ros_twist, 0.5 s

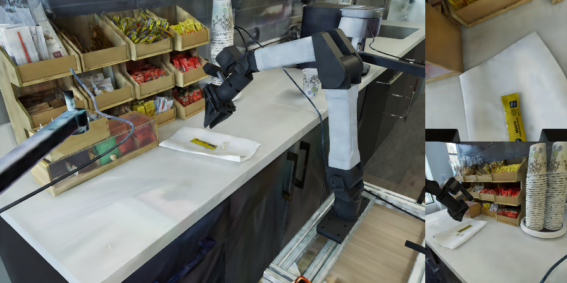R 441 26 81, 60 28 -75, -12 -89 -43, 23. Camera -181 747 533, 57 -67 -47, -76 -65 0

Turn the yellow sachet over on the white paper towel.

twist: {linear: {x: -0.006, y: 0.006, z: -0.043}, angular: {x: -0.40, y: -0.32, z: 0.08}}
gripper: {position: 0.041}
